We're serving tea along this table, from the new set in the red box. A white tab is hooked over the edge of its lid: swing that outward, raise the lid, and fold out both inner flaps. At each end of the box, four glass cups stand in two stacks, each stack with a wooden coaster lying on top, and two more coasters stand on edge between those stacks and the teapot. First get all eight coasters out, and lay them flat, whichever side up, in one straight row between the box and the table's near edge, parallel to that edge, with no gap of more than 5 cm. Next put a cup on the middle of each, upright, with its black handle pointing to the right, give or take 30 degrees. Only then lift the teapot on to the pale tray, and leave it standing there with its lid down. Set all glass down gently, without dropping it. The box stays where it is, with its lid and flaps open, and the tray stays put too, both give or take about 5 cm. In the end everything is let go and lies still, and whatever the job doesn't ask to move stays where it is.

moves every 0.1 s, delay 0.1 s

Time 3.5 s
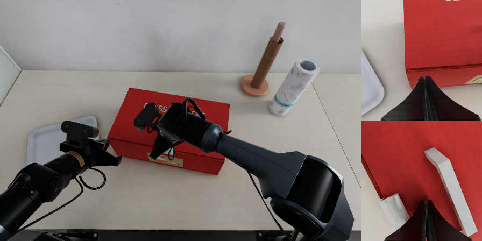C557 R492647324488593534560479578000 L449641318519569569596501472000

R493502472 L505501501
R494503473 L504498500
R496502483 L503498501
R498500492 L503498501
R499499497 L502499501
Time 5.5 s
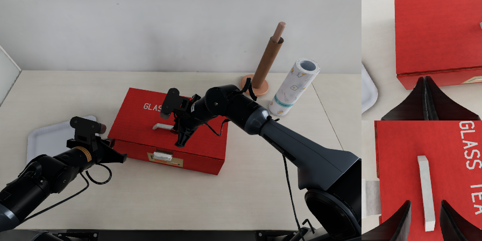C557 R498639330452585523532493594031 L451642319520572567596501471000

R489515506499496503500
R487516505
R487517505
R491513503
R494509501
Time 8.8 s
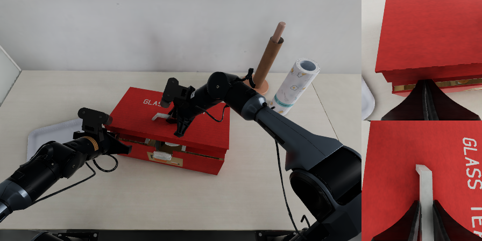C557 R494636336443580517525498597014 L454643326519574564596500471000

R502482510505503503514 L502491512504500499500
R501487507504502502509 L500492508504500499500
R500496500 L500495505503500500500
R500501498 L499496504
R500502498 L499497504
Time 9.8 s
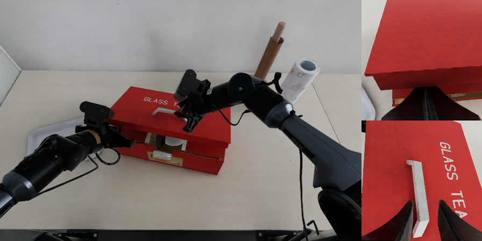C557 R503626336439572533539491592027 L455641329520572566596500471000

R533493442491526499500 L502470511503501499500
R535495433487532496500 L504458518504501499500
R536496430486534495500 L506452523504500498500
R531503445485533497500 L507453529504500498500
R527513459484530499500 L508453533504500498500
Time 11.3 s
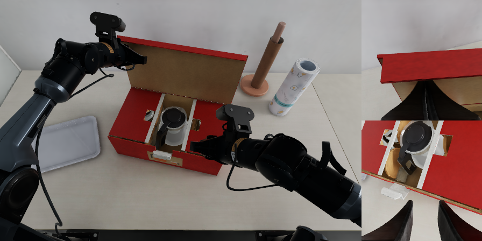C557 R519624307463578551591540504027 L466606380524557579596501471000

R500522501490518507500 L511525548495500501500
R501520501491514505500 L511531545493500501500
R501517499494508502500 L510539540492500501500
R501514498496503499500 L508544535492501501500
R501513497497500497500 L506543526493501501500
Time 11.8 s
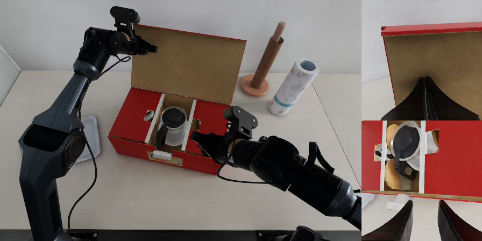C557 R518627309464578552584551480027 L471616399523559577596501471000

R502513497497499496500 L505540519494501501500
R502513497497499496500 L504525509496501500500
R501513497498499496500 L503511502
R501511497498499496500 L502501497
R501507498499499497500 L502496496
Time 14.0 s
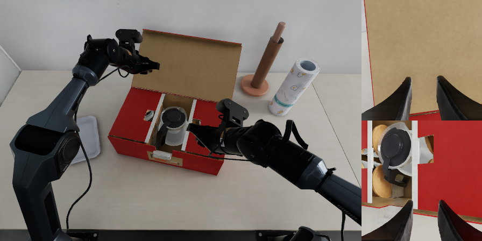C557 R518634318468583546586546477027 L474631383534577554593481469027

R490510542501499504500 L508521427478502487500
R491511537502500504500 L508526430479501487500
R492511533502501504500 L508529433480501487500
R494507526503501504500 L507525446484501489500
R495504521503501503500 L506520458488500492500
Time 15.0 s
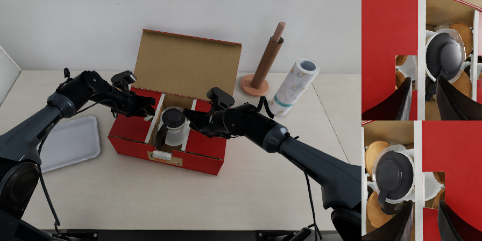C557 R514644334466583544585547476027 L478642346554581523584450481027

R499493507503501502500 L500503499
R499494505 L500502499
R499496503
R499497502
R500498501
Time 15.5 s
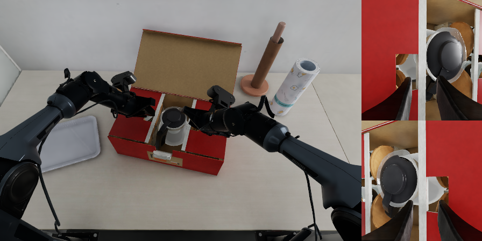C557 R514643336465582546584549477027 L478643345554581522584450481027

hold
hold
hold
R495508503500499500500 L504509502500501499500
R491517507499498500500 L509517504500503499500
R489520510 L511521506
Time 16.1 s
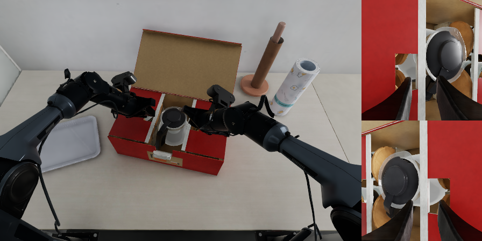C557 R514643336464581546584550477027 L478643345554581522584449481027

R489520510 L511522507
R490517509 L513520505
R490516508 L513518504
R493511504 L510512503
R495505501 L506508502
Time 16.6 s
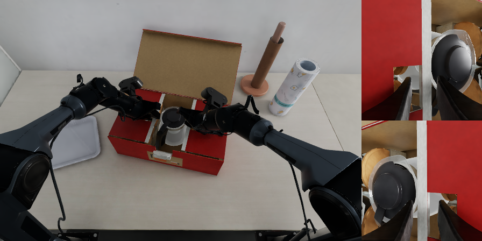C557 R511651341464582545584549477027 L482650347555581521583449479027

R496502499 L503505501
R497502499 L503503500
R497502499 L503503500
R497502499 L503503500
R498501498 L502503500
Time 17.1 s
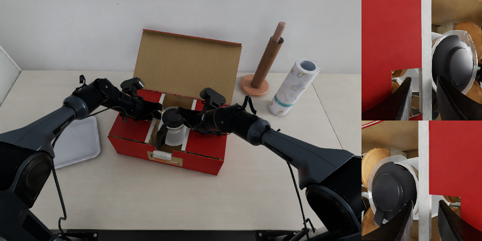C557 R510652341464582545584550477027 L483651348555581521583449479027

R499501499 L501502500
hold
hold
hold
R500501499500500500481 L501501500500500500481
R500501499500500500481 L501501500500500500481
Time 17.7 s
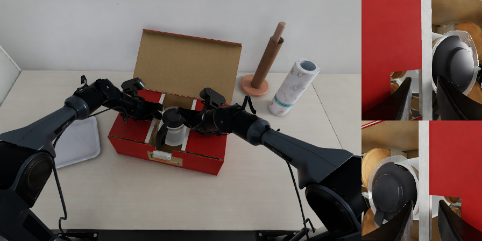C557 R510652341464582545584550478022 L483652348555581521583449479022

R500500500500500500491 L500500500500500500492
R501500500500500500495
R501501500500500500495 L499500500500500500495
R500501500500500500495 L499500500500500500495
R501490499501501497490 L498490500502499503504
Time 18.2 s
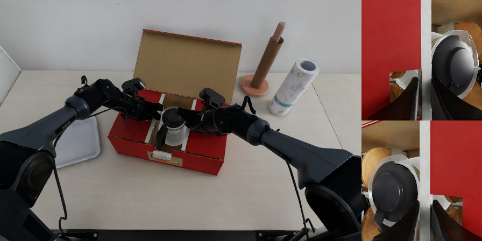C557 R510652341464582545584550478013 L483652348555581521583449479013

R503480499502501494490 L497480501504498506500
R505471499502502491504 L495470502506498508490
R508462499502503490500 L493460503508498509490
R513454498503504488490 L487450505510497509490
R518451497504504487490 L482445506512497510504
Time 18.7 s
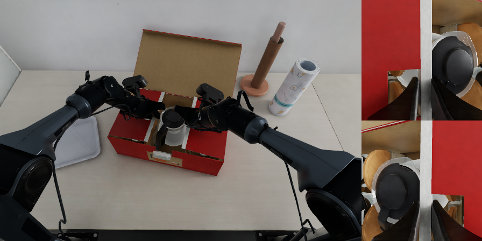C557 R510648341471584545588542478013 L483649347548584523587456479014

R525452496505504486504 L476446508514497511500
R530454495505504485500 L471449510514497512500
R536456494505503484500 L466455512514497513500
R541458494505503483500 L461456514514498513500
R546464493505502484507 L455459516514498512507
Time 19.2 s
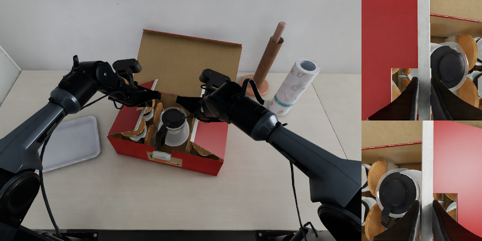C557 R516632339487586549593528476013 L477634349537587533592470477013

R550469492504502485500 L449463518514498512500
R553476491503501486509 L444469519513499512509
R554482491501501488500 L443477519510499511500
R554491490500501490514 L443487517506499510500
R553497489498502492500 L448493513503499508500
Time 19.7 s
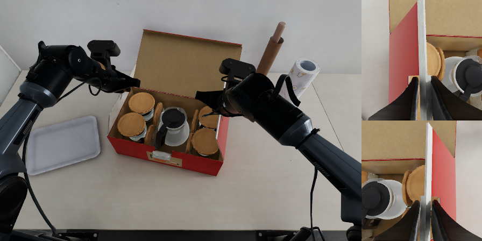C557 R533620336501584554596514477015 L460621356526584547596485474013

R552502488498502494493 L452499510501500505500
R550506487498501496487 L454504510500500503500
R546511484498501498519 L455509506499500501525
R541513482498500499525 L456512502498500501525
R536518475498500500535 L456518493497500501536
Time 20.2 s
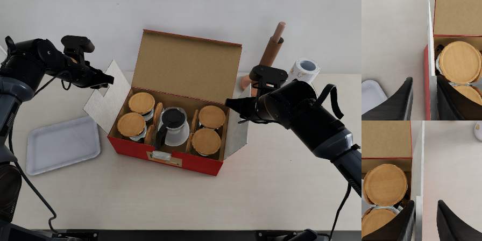C557 R552622331506585552597508476030 L441622360521585549596491474030

R533522469497500501523 L456524486496500501524
R529530468497500501519 L460532483495500501519
R526535470496500501510 L463533483497500501509
R520541477495500500505 L471536488498500503500
R515544484494500498500 L478540492498500505500
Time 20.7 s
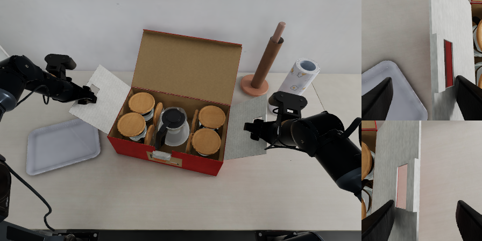C557 R564632319505588548597508476067 L426634355521588542596490474067

R509540491494500495500 L487535497498500508500
R505534496493500493500 L491532499497500511500
R504521499495501494500 L494520500498500509500
R504511499497501496500 L496509501499499505500
R503504499 L496502501
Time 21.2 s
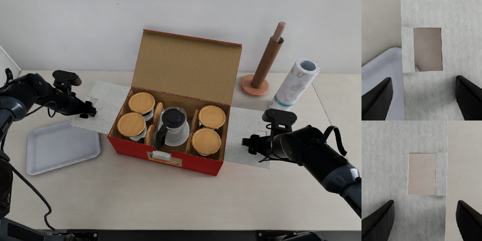C557 R566647315509591539597501477067 L421649352513592538596498473068

R503502499 L497499501
R503502499 L497499501
R504502499 L497499501
R503502499 L497499501
R502502499
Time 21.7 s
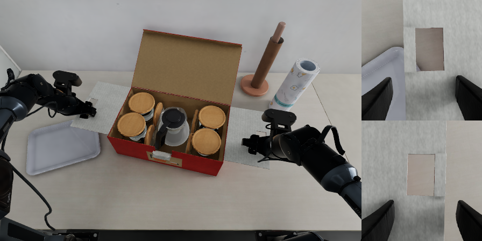C557 R567648315510591539597500476067 L420649352512592537596498474068

R501501499
hold
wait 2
R500488499 L500487500
R500476499 L500476500
R488473501499494500532 L511473496499506501532
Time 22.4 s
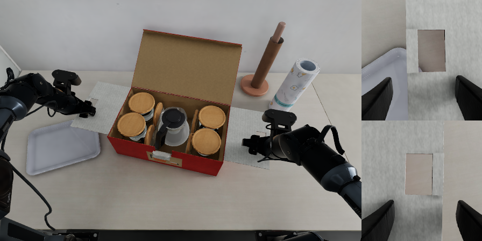C557 R567647315511592538597498475067 L420648353511592538597499474068

R475473503499488501532 L522476490498512501532
R455483505497478501518 L541486482497523502518
R441492507495471500500 L555494477497531503500
R431499508493465499500 L565498474498538504500
R428501508493462500500 L570501472498541503500
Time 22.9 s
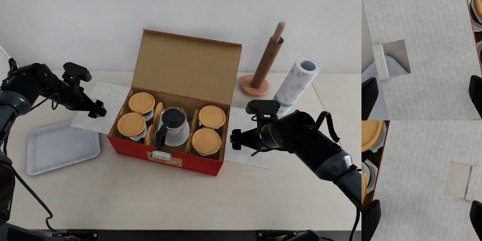C557 R556640317504593537600498495099 L429641351515593535590502457099

R433500507494464500500 L565502472496539502500
R439499506495466501500 L559502474495535502500
R453499504496474501500 L544501479495526502500
R465498503497480501500 L533501484495520501500
R480497501499489501500 L519501489496511500500
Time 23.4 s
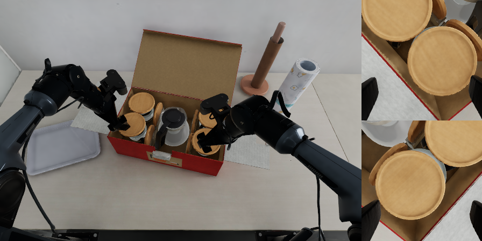C557 R529642321489596526590499544099 L455641342525594521556503417099

R490496500500494501500 L510500492497506500500
R495496499 L505500494498503499500
R496495500 L504500495498502499500
R496495500 L503500495498502499500
R497495500 L503500495498502499500
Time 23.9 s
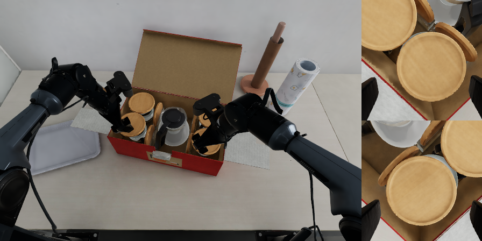C557 R526643321487596525587499550099 L458642341526595518551503414099

R497497500 L503500496
R498498499 L502500497
L502500498
hold
hold
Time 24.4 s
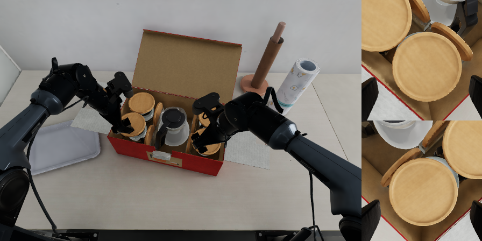C557 R526642322486596525586499551099 L458642340527595517550501413099

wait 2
R498507501 L502505500
R497515502 L505510500
R496518504 L507515500
R496520505 L507518502
R497519505 L506519504
R497519505 L505519505
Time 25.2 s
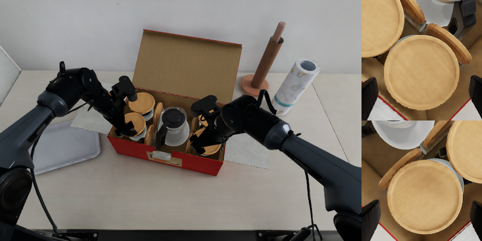C557 R524646322486596524586499551099 L461645339527595515548500412099

R498518505 L504518505
R498518505 L504518505
R498513503 L503512504
R499508502 L501507503
R500505501 L500503502
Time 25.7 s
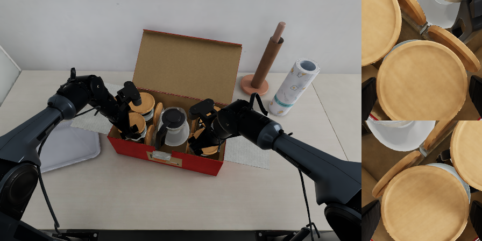C557 R524651324486596524586499551099 L462651340527595515549500413099

R500504501 L500502502
R500504501 L500503502
R500504501 L500503502
R500504500 L499502501
R500503500
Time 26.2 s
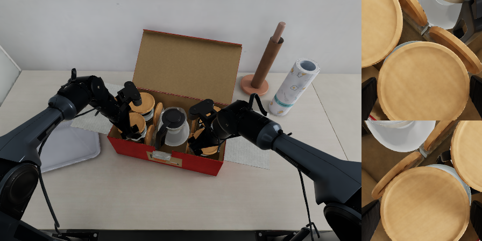C557 R524652324486596525586499551099 L462652340527595516549501413099

hold
hold
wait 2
R500500500500500500495 L500500500500500500495
R500500500499501500495 L500500500500500500495
R500500500500500500490 L500500500500500500490
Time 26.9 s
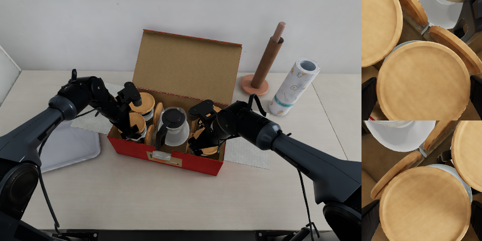C557 R524652324486596525586499551096 L462652340527595516549501413096

R500500500500500500490 L500500500500500500490
R500499500500500500490 L500500500500500500490
R500499500500500500495 L500500500500500500495
R500499500500500500495 L500500500500500500495
R500484500500500500495 L500485500502500500495
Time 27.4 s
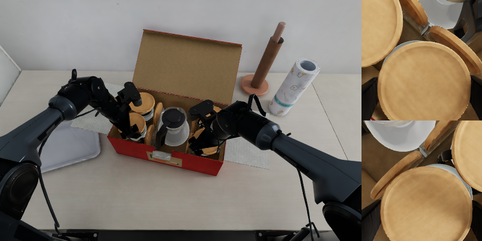C557 R524652324486596524586499551093 L462652340527595516549501413094

R500469500500501500505 L500471501504500499505
R515463492498503499500 L489462491504495499500
R530462483497505499500 L478458481504489499500
R549477473496508498500 L463475467500483500500
R561492467496509497500 L450493457497479501500
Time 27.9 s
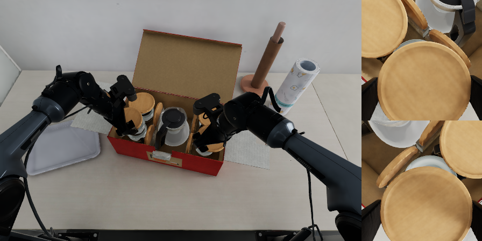C557 R528642321488596523588500548093 L460642338528593523554504416094

R567502463496508498500 L444503452496481502500
R568503462497506499500 L443503451497484502500
R567501463499504500500 L444500452499487501500
R566499463500503500500 L445499451499489501500
R565500462502503500500 L447500450500489502500
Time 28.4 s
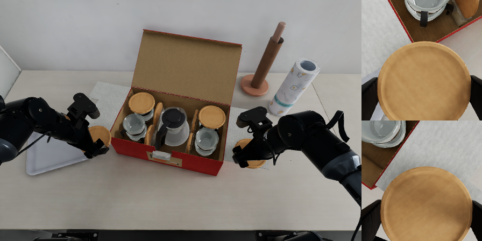C557 R556642307491597522593500537094 L437641319521594526574502433094

R564500461504504500500 L449500450501489502500
R563507462504504498500 L451508451501489502500
R561513463503504497500 L452516452501489502500
R553528466499503500500 L459532457498490499500
R547540469497502503500 L466544463496491497500
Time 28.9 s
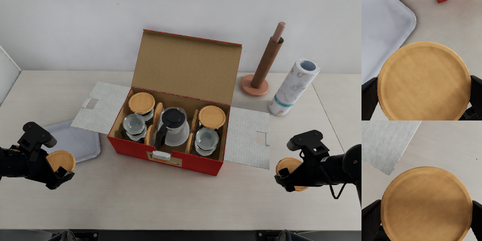C557 R583644292495596527596498527094 L414645299514594530585505447094

R538552476499502504500 L472553471497490497500
R535560482502503502500 L473558477499489499500
R531560486504504500500 L476557481501490500500
R529557487504504498500 L478553484501491501500
R521548492503503498500 L485544490501494501500
